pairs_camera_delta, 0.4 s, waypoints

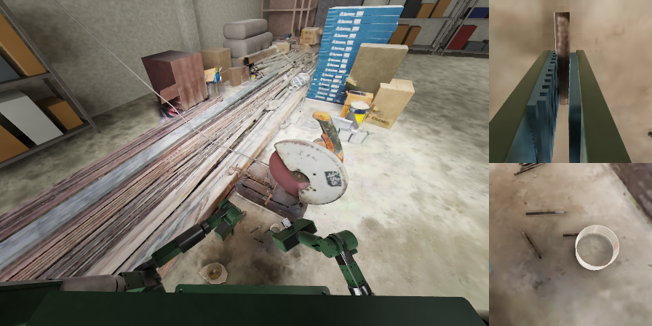R 159 291 748, -29 16 94, 87 -36 33, 86. L -71 374 892, 5 71 70, 56 -60 57, 6. Base. Camera 939, -3 -72 -70

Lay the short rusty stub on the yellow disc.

R: position x=+0 y=+0 z=+0 | L: position x=-48 y=+81 z=-79 rotation rx=+0.4 ry=+14.8 rz=+14.9 grip=-6 | base forward=+0 left=+0 turn_left=+0.0
